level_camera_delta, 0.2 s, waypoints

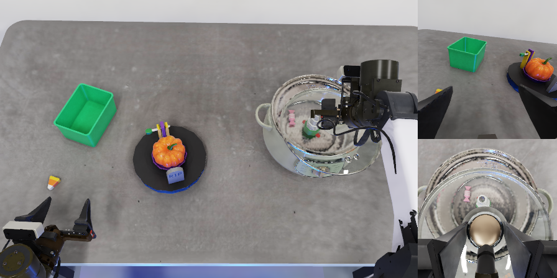R 293 699 444, -4 87 49, 100 5 0, 46. L -294 786 271, 14 25 96, 98 -16 -11, 88. Camera 904, 1 88 48, 100 -1 0

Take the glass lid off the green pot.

R525486479505503494454 L500500500500500500496
